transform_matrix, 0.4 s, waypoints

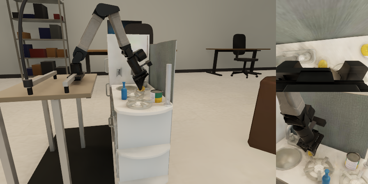R 371 53 26, 49 -5 -87, -10 -99 0, 51. Camera 163 -946 281, 19 94 -27, 98 -19 0
matrix: 0.865 -0.101 0.492 0.371 -0.086 -0.995 -0.052 0.053 0.494 0.002 -0.869 0.026; gripper: 0.051

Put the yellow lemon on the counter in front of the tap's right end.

matrix: 0.859 -0.104 0.501 0.343 -0.089 -0.995 -0.054 0.049 0.504 0.002 -0.864 0.108
